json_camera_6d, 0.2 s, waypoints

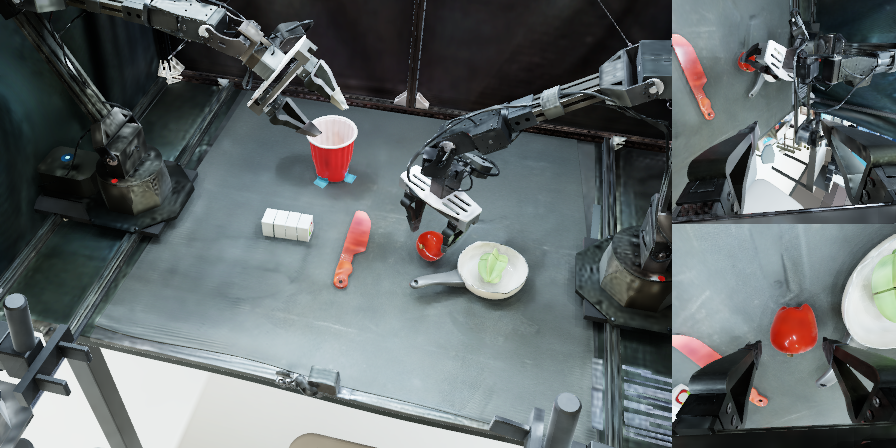R 167 24 1216, -2 70 72, 66 55 -51, 62. L -13 -166 1075, 78 57 27, 57 -46 -68, 66. Camera 931, 0 -70 -71
{"right": {"position": [0.167, 0.024, 1.216], "rotation": [0.749, -0.463, 0.474, 0.662, 0.546, -0.514], "gripper": 0.062}, "left": {"position": [-0.013, -0.166, 1.075], "rotation": [0.264, -0.687, 0.677, 0.570, -0.455, -0.684], "gripper": 0.066}}

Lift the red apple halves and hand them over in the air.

{"right": {"position": [0.171, 0.033, 1.224], "rotation": [0.743, -0.474, 0.473, 0.669, 0.535, -0.516], "gripper": 0.062}, "left": {"position": [-0.010, -0.164, 1.080], "rotation": [0.264, -0.689, 0.675, 0.561, -0.460, -0.689], "gripper": 0.067}}
